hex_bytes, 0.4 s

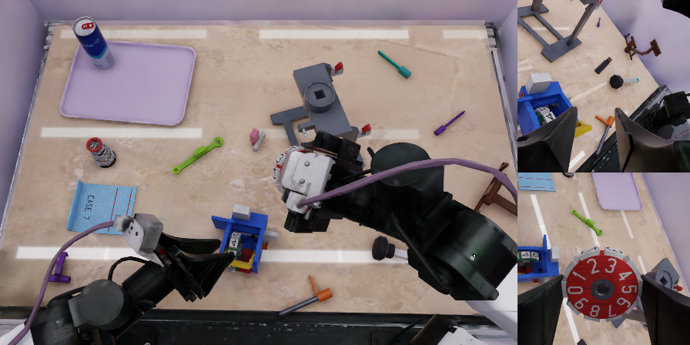R 43 584 233, -78 39 49, 32 -43 84, 75. L -79 701 148, 73 10 68, 60 -57 -56, 38. Camera 907, -2 93 37, 100 2 0

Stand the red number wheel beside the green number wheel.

6BC6318CA81A8CD7EA99A8018068027FE7FB7FE8D2
